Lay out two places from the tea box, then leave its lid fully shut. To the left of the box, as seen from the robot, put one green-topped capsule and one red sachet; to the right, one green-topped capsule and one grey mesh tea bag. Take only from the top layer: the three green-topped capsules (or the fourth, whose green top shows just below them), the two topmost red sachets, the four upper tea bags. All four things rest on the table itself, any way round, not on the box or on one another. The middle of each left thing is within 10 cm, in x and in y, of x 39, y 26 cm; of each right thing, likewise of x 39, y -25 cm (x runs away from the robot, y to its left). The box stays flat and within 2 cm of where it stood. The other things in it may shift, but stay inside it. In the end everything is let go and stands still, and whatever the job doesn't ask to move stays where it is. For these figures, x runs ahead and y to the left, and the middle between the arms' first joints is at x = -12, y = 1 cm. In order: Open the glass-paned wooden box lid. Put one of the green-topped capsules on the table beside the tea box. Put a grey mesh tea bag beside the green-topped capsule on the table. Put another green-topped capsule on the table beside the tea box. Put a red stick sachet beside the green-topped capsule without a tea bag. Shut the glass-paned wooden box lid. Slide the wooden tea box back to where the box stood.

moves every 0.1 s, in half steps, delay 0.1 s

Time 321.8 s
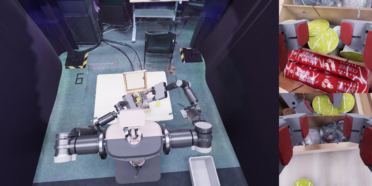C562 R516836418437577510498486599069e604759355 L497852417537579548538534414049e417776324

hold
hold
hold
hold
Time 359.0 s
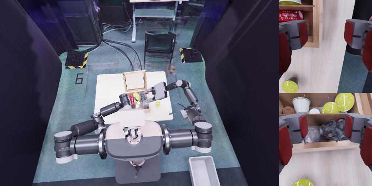C562 R516836418437577510498486599070e604759355 L482841379509599508516507401068e425757338

hold
hold
hold
hold
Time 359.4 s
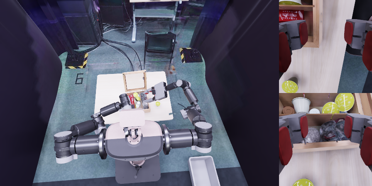C562 R516836418437577509498486599069e604759355 L482841379509599508516507401068e425757338

hold
hold
hold
hold
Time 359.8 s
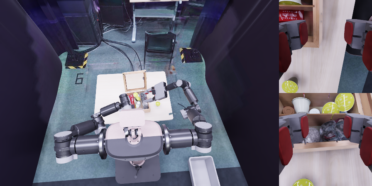C562 R516836418437577509498486599068e604759355 L482841379509599508516507401068e425757338

hold
hold
hold
hold
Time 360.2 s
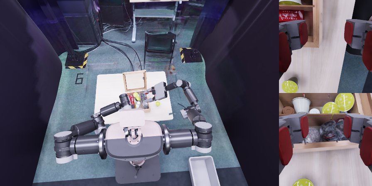C562 R516836418437577509498486599069e604759355 L482841379509599508516507401068e425757338

hold
hold
hold
hold
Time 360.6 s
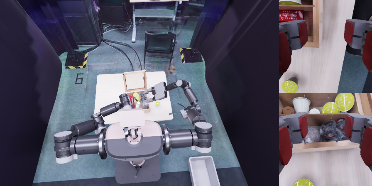C562 R516836418437577509498486599070e604759355 L482841379509599508516507401068e425757338

hold
hold
hold
hold
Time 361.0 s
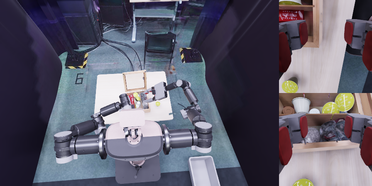C562 R516836418437577509498486599069e604759355 L482841379509599508516507401068e425757338

hold
hold
hold
hold
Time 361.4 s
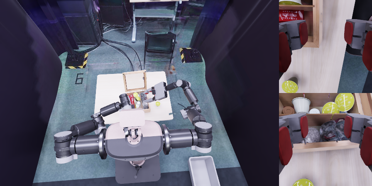C562 R516836418437577509498486599068e604759355 L482841379509599508516507401068e425757338

hold
hold
hold
hold
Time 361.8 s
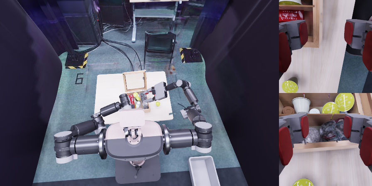C562 R516836418437577509498486599070e604759355 L482841379509599508516507401068e425757338

hold
hold
hold
hold
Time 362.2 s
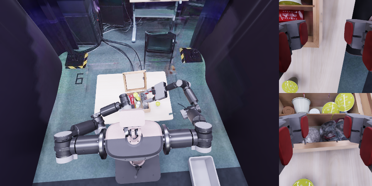C562 R516836418437577509498486599069e604759355 L482841379509599508516507401068e425757338

hold
hold
hold
hold
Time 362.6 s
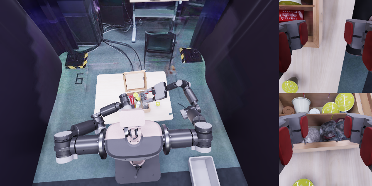C562 R516836418437577509498486599070e604759355 L482841379509599508516507401068e425757338

hold
hold
hold
hold
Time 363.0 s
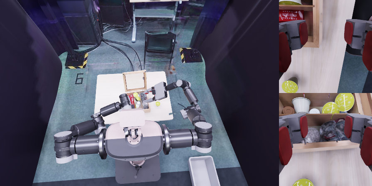C562 R516836418437577509498486599070e604759355 L482841379509599508516507401068e425757338

hold
hold
hold
hold
